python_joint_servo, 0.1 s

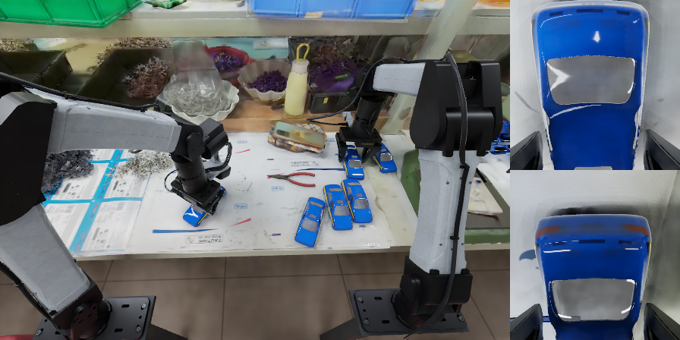R joints 0 131 105 -73 -1 4, 400 -310 21, -17 1 -99, -7 -100 0, 67. L joints -36 104 64 -50 0 -2, 249 128 19, -1 0 -100, -56 -83 0, 66. Camera -79 0 549, 64 -2 -77, -3 -100 0
right.servo_j([-0.008, 2.288, 1.831, -1.278, -0.016, 0.066])
right.gripper.move(0.067)
left.servo_j([-0.629, 1.813, 1.111, -0.873, 0.006, -0.034])
left.gripper.move(0.066)

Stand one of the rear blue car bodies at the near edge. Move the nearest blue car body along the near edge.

right.servo_j([-0.008, 2.288, 1.830, -1.276, -0.016, 0.066])
right.gripper.move(0.066)
left.gripper.move(0.065)
